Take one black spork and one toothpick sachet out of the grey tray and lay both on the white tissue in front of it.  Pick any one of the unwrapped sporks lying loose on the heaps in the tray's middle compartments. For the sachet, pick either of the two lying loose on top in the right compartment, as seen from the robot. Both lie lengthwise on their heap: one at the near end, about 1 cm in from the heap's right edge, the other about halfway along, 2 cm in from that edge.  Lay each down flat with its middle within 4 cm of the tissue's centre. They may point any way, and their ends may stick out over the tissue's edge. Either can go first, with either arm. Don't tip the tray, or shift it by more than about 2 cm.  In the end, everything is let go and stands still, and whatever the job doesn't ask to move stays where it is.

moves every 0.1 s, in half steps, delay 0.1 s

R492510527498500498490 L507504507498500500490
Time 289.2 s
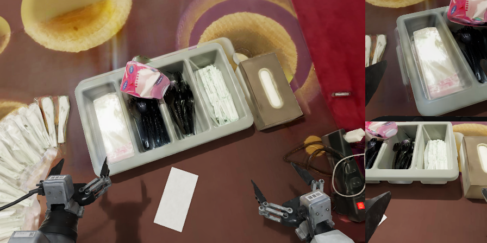C575 R549638258470556577592497539102e608566122 L441640266496557582600499506101e442586113

R484520555496500499490 L516508514496500501490
R483510549498502500493 L516506512496500499493
R482512547496502499488 L518508514496500499488
R480522555494500499489e495552563 L521512519494498499490e490512530
R481516563496500499492e500550569 L525512521494498499493e486512530
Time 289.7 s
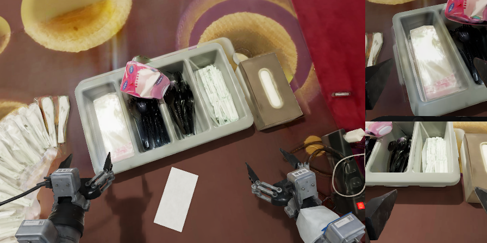C575 R546642268471560574593498538087e605576131 L444642269495560580600499507087e443588117

R481518561493500497488 L528512524494500501488
R477520564493502497489 L532516526492500499489
R483512553496502499493 L527512522496500499492
R482514547493502497488e497530565 L528512524494500499488e490514540
R481520553489502495489e497532579 L532520528490498499490e487516552
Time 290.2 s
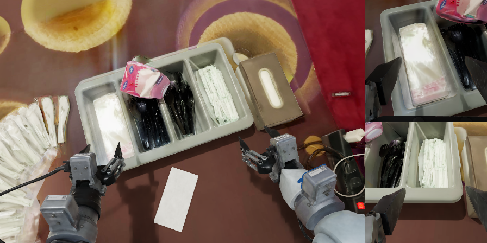C575 R542647283474566570593498536069e603588151 L451646274495565576600499508070e443593128

R478518558489500495482 L540520537490500501483
R482516555489502495488 L541524534488500500488
R483518551487502496483 L537524533488500498483
R485518553487500492488e576474653 L533522534488500500488
R483520551487500492482e546474639 L529524530488500502483
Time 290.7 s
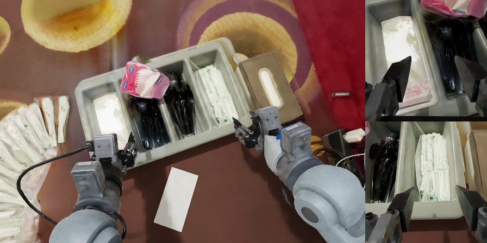C575 R538652295478574563594499534047e609590173 L459651282494572569599498510048e440596141

R483520551489500493488 L530524528488500502488
R487522550489500493493 L526528525488500500492e466494574
R489526548487502494500e502470611 L520526523488500500500e470492571
R491526552487502492500e497468607 L513524522488498502500
R491526552487500492500 L513524520488498502500
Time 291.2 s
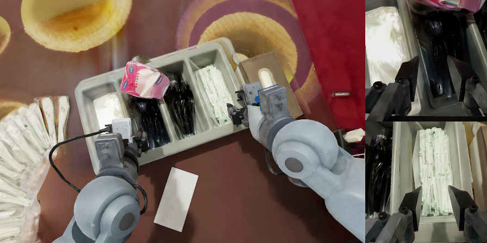C575 R534658306482583553595500532032e613585203 L466657288494579560599499512033e431595159

R491528548487502494500 L514526516488500498500e482488559
R492532546487504496500 L508524515488500500500e478484558
R492534544487502496500e473472577 L500520514488498502500
R496536543489502493500e468470575 L504520512490498499500
R498536541491502493500 L503520510490500499500e490488542
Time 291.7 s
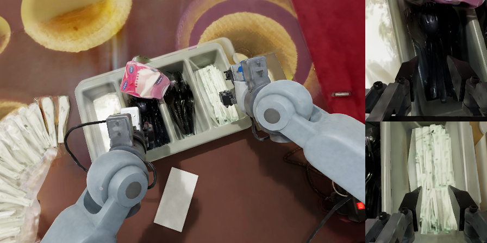C575 R531666318487590542595500530032e606579224 L469663291494586551599499513033e430593173

R496536531491502495500 L501516506490500501500e482484541
R499530520492502497500 L495508507
R500524514493502497500e485476538 L499508504496498501500
R502520512e489474538 L498510500e480484527
R502518512497498496500 L501506504496500499500e472476532
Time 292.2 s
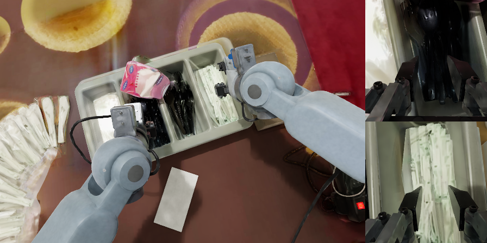C575 R530673323489592537596500529032e599575233 L469666292494589546599499514033e428591179

R501518508496500499500 L493504505
R501512508 L496502503
R501512506496500499500e492474529 L500506500496500501500e481480525
R501514506493500497500e487468536 L500506500494498499500e477474534
R506510511 L493502505
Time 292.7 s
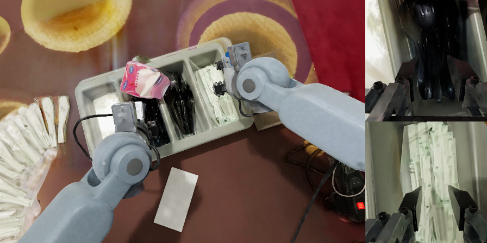C575 R529676324489594533596501529032e597571238 L470667292495590543599498514033e424587184

R505508505 L494502503
R500506500e497492508 Le493492509
Re499492506 Le493492509
hold
hold
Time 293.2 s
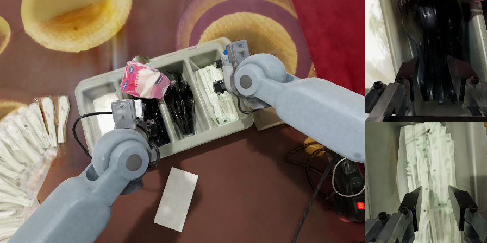C575 R529678325490594533596500529032e595569242 L469668293495591542599499515033e422584188

hold
R500518502496502499495 L499518492494498501493
R501532504494502499495 L498534486490498499493
R503524504 L501528490494500499495e489484522
R507520505495500497495e481480523 L501522492496498499491e482476527
R503520506e476476528 L497520492496500501492
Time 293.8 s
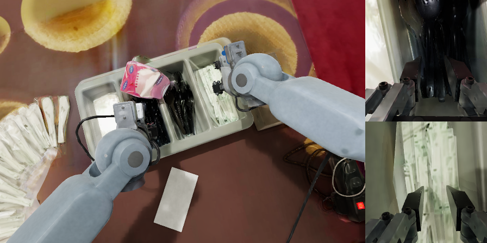C575 R529682325491595529596501528027e591569243 L469673291495592538599499516026e421584189

R504516512497498496500 L497520492494500501494
R507514505 L497516494
R505510503 L502512498e489480524
R502508502e492486513 L502514500e486476526
R500506500e494480517 L494510503
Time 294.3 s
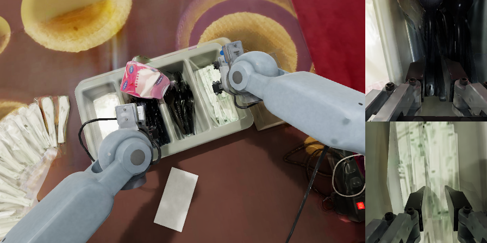C575 R529686326492596527596500528024e587566247 L469677289495594535599499517019e420581193

R502504502 L498508500
R500504502 L500508498
R500506500 L502508500e493484519
R500506500 L502508500e491480521
R500506498e495488509 L496502503
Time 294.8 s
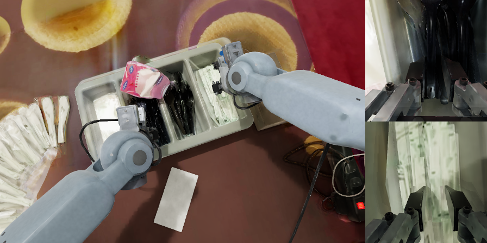C575 R529687327492596527596500528024e586564249 L469679289495594535599499517019e419578196

R502504498e495488509
R501504496
R501504496
R501504496
R501504496
R501504496
R501504496
R501506496499502496500
R501506496501502494500
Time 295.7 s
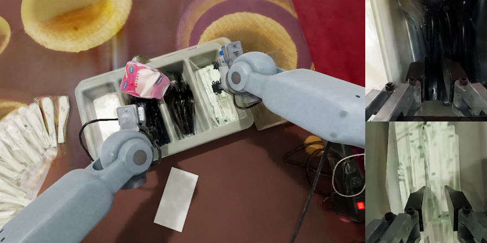C575 R529687327493596528596499528024e585562250 L469679289494593535599500517019e418577197

R501506496501502496477 L500500500500500500481
R501506496500500500477 L500500500500500500481
R505506495498500500486e497488508 L500500500500500500490e494488513
R506504497500500498491e497488508 L500500500500500500493e494488513
R508504497499498496491 L498500500500500502493
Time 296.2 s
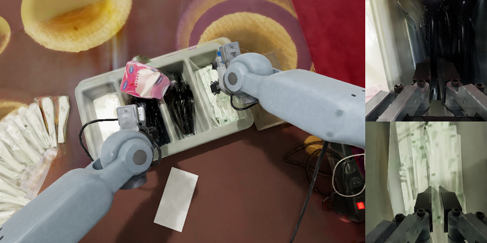C575 R529687327493596528596499527010e584562251 L469679289495593535599499517008e418576198

R505506495500500498491 L500500500500500500493
R505504495
R503504495
R503504495
R506504497
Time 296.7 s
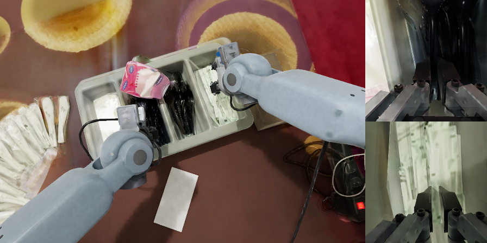C575 R529687327494596529596498528010e584562251 L469679289495593535599500517008e417576199

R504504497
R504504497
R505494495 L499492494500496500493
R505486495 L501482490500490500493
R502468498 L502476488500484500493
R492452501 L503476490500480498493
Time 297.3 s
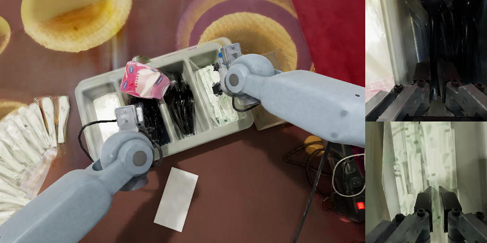C575 R531686326496596528596497527010e586560251 L468677288492593535598501522008e417576198

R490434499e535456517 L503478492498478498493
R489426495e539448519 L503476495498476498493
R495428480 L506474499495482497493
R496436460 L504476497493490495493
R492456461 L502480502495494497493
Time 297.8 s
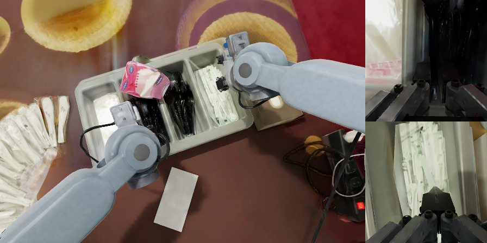C575 R532670321496596528596496527000e596552253 L467672285487595528592500540008e419577198

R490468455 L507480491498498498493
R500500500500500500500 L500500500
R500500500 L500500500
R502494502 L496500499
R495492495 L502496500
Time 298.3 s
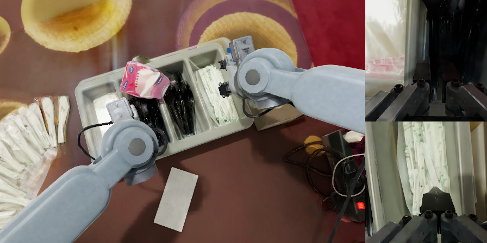C575 R533668318496596528596496527000e601551252 L467670285487595527591500541008e418577198

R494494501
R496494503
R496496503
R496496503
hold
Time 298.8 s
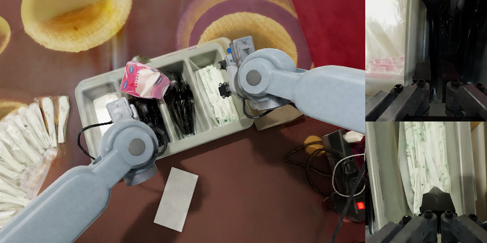C575 R532667317496596528596496527000e601550251 L467670285488595527591500541008e418577198

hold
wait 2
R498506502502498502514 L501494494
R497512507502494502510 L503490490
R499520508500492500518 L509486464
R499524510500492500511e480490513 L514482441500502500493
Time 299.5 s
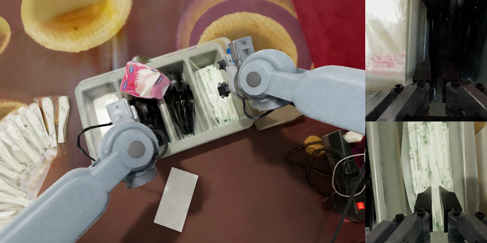C575 R531668318494596529595497530011e601550252 L467668283487595527591500541008e417577196

R501520508500494500507e482486515 L517486447
R505514509502494498512 L523488448500506500493
R502514512502494500511 L528490441500506500493
R499516508502492500507 L535492432498506498493
R503516508500492500500e485490510 L541494435498508498493
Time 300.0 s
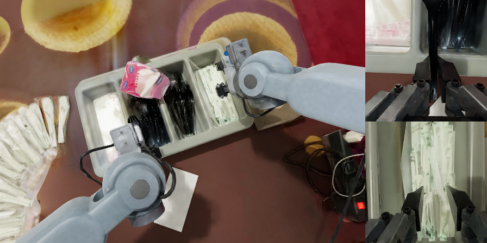C575 R530673321491595529593498536029e597549254 L472665269488596527593501538008e414578190

R503516504500492500500e484486512 L546496441500508500493
R504510512502492498500 L548500441500508500493
R501510508502492498500 L552502440498508498493e504504497
R501508506502494500500 L552502440498508498493e506504501
R501508506500494500500 L553500444500508498493
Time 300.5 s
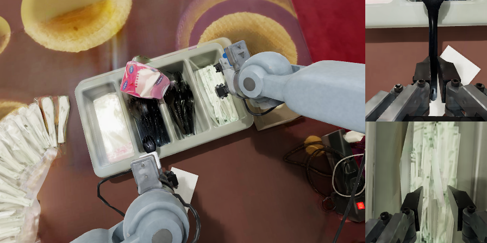C575 R530676322489595529591497542030e594547256 L483664254490596527595501532008e414580186

R503508506500494500500e487488510 L552504442500508498493
R503508504500494500500e487486510 L548508441498508498493
R505504505 L543508447498506500493
R503502506 L528506470
L519516477500504498493e501498510
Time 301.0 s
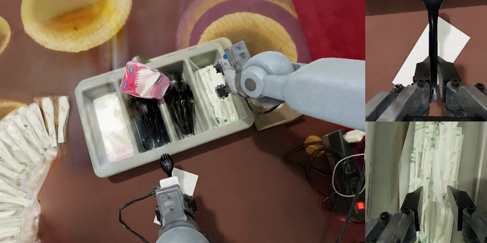C575 R530677322487595528589498546030e592546257 L494665241492596526596501527008e417583185

L512522482e497494510
Re493486507 L508524483500504502493
Re491484509 L508520487500504500493
L508516489
L503516492498502500493
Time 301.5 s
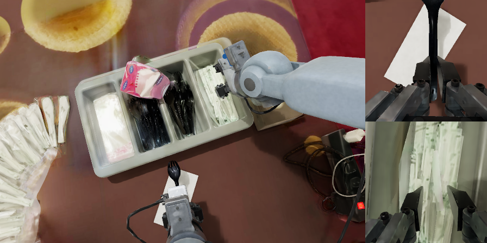C575 R530677323488595528589498546030e591544258 L497670237494596526597500524008e418583186

L501516494
L501516494500504500493
L501518494e498494512
Re491484507 L499516494e498492516
Re491486507 L496508501
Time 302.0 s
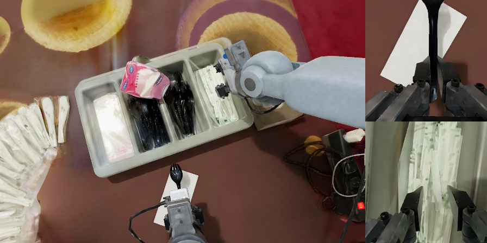C575 R530677323487595528589498546030e591544258 L498673235495596526598499522008e418583186

hold
hold
hold
hold
R502520500500498500493 L489514495500510500493
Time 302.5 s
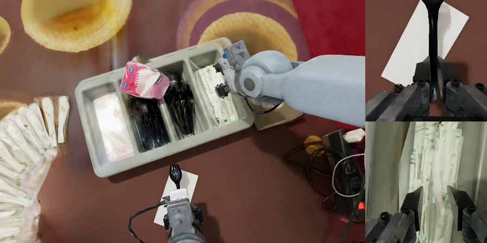C575 R530677323488595528589498546030e590543259 L498674236494596526598500522008e417582187

R503536504500498498493 L480528489500518500493
R506544501497498496492 L461546481498522502493
R506538501 L463550479498524502493
R508524503 L468538486501516504493
R504514501 L479534491500516502493
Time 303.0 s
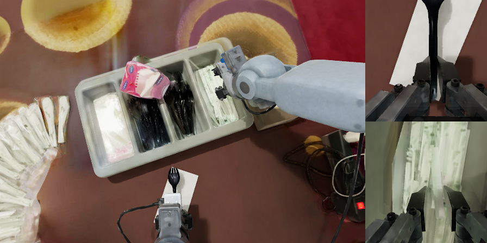C575 R530685323488595527588498547021e585547258 L492682233499596527600499506008e412579185

R500508500 L485534492500518500493
R498506500 L479534493498516502493
R500506498 L487522494498512502493
R500504498e487494506 L490518499500510502493
R500504498e487492506 L494518499500510502493
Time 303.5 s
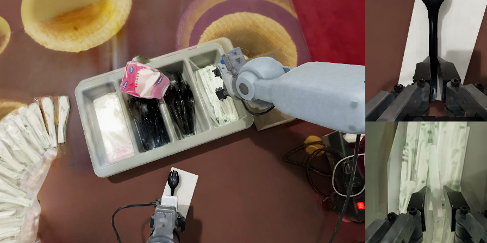C575 R531686323488595527588498547021e584548258 L490689231502596526600499493008e410577185

L492518499500508502493
R500504500 L496516499500508500493
R500504500 L498512498500506500493
R500506500 L496512501
R500506498 L498514500
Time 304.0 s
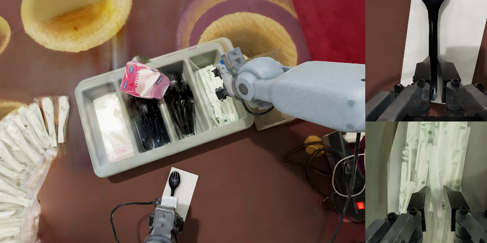C575 R530687324488595527588497547020e583547259 L489693231504596526599500487008e410577186

R501506496 L500510500
R501506494 L500504498
R501506494 Le501504490
R501506496 Le501504490
R501506496
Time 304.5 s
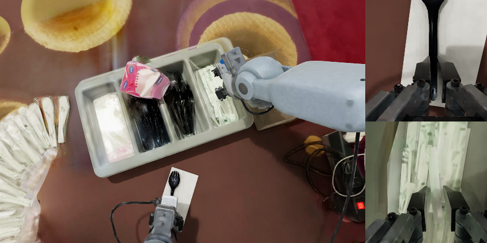C575 R530687324488595528588497547020e582548259 L489694231504596526599500486008e411578185

R501506494
R501506494
R501506494
R501506494
R501506494
R501506494
R501506494 L500500500500500500514
R501506494498498502500 L500500500500500500514
R501508494498498502480 L500500500500500500511
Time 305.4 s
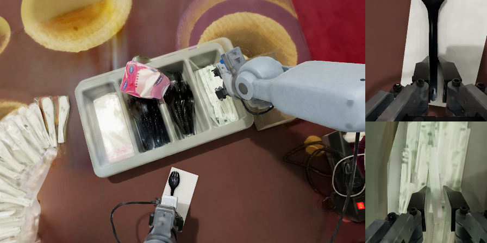C575 R530687324488595527588498548020e582548259 L489694231504596526599500486013e411578185

R501508494498500500480
R506506497500500498489
R508506497500500498491
R508506497500500498491
R506506497500500498491
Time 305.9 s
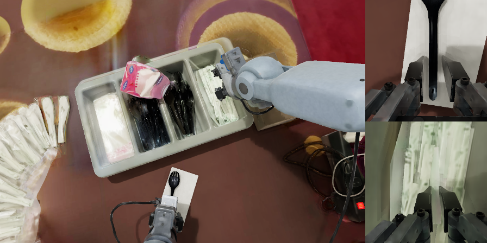C575 R530687324487595527588499548010e582548259 L489694231504596526599500486020e411578185

R506506497
R508506497
R508506497
R506506497
R507490495 L498476500
R507476495 L498452498
R503448493 L476438503502500498506
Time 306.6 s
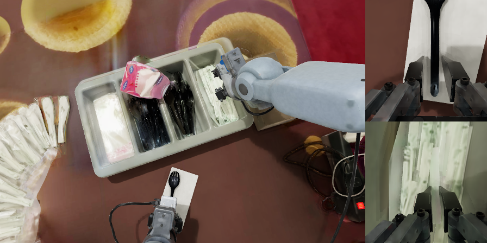C575 R531686323488596527588497548010e584546259 L488692230503597526599501486020e409576184

R495428497 L452436505502502498506
R488424484 L438450505500500500512
R482428470 L448460505500500500509
R479436465 L454470503500500500506e465468471
R473454451499500504491 L452472503502500498510e465468469
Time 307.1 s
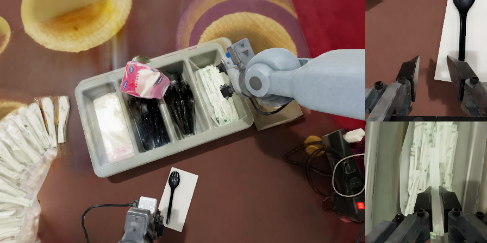C575 R531669318489596527588497548010e593536260 L474679231503597526599501486033e397565179

R467470440499504504491 L452472501502500498509
R464480430499504504491 L450472501500500500507
R464486430498506502491 L456472506500500500510
R466492430498510502491 L458476504500500500508
R463496428499510504491 L460478504500500500505
